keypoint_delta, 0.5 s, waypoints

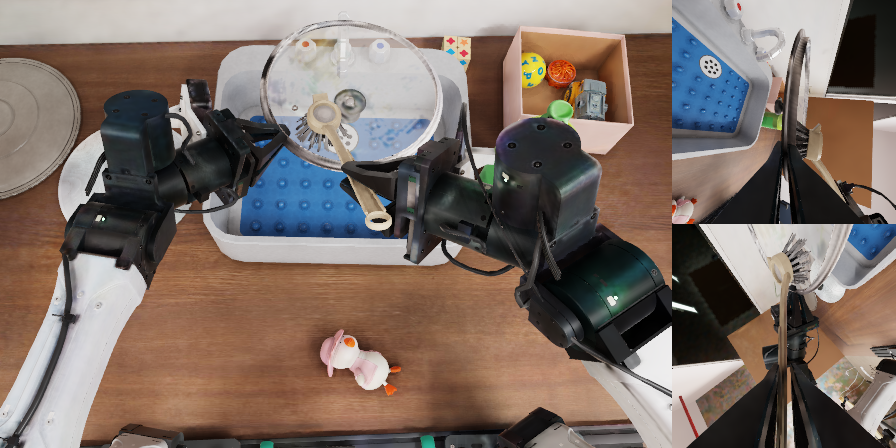R 19 483 235, -83 32 46, -4 79 -62, 14. L -65 585 339, 72 36 60, 30 -93 20, 6. Camera 894, 1 93 36, 100 -1 0

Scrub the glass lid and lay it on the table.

R591499536506541484512519500 L500500499496507501500496504
